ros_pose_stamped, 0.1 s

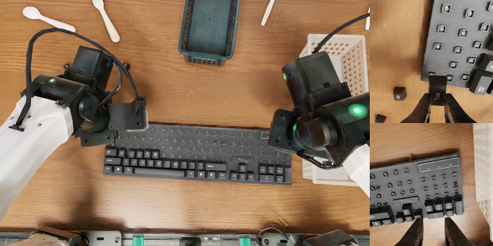R 226 -183 144, 8 0 -100, -21 -98 -2, 20. L 262 188 71, 4 0 -100, -99 -13 -5, 14. Camera 133 3 719, 21 2 -98, 1 -100 -2
right_pose: {position: {x: 0.2264, y: -0.1826, z: 0.1440}, orientation: {x: -0.993, y: 0.107, z: -0.039, w: 0.004}}
right_gripper: {position: 0.0196}
left_pose: {position: {x: 0.2620, y: 0.1878, z: 0.0714}, orientation: {x: -0.751, y: 0.660, z: -0.016, w: 0.016}}
left_gripper: {position: 0.0137}

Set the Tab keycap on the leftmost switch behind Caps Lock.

right_pose: {position: {x: 0.2248, y: -0.2622, z: 0.1471}, orientation: {x: -0.996, y: 0.074, z: -0.043, w: 0.001}}
right_gripper: {position: 0.0191}
left_pose: {position: {x: 0.2418, y: 0.1888, z: 0.0610}, orientation: {x: -0.688, y: 0.725, z: -0.013, w: 0.034}}
left_gripper: {position: 0.0079}
